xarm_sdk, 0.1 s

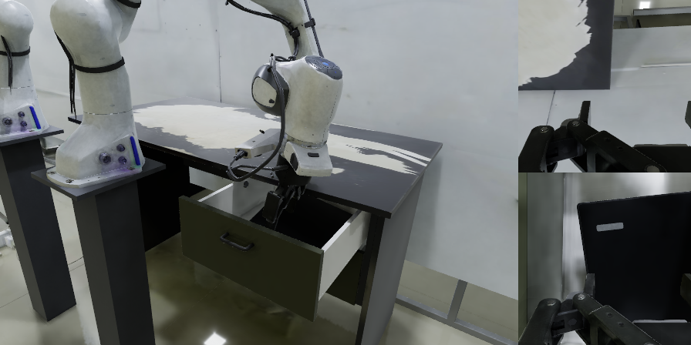R 103 -680 276, 3 23 -97, 100 5 5, 81. L 349 309 717, 49 0 -87, 0 100 1, 88. Camera -475 -1017 665, 76 52 -39, 57 -82 3
right.set_servo_cartesian([102.8, -679.7, 276.2, 177.3, -13.1, 93.5])
right.set_gripper_position(780)
left.set_servo_cartesian([349.5, 309.3, 717.1, 179.6, 29.2, 179.6])
left.set_gripper_position(846)

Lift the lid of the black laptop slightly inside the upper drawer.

right.set_servo_cartesian([96.4, -697.2, 258.1, 180.1, -15.0, 99.9])
right.set_gripper_position(783)
left.set_gripper_position(847)
